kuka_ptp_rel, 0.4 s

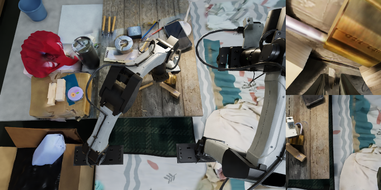R joints -14 77 99 -84 -5 -11, 274 -270 314, 49 -2 -87, -3 -100 1, 98. L joints -37 133 106 -64 1 35, 350 -49 15, -2 0 -100, -95 -31 2, 18. Camera -14 23 824, 33 0 -95, -2 -100 -1

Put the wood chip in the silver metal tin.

R: GRIP(98.2)
L: GRIP(7.5)
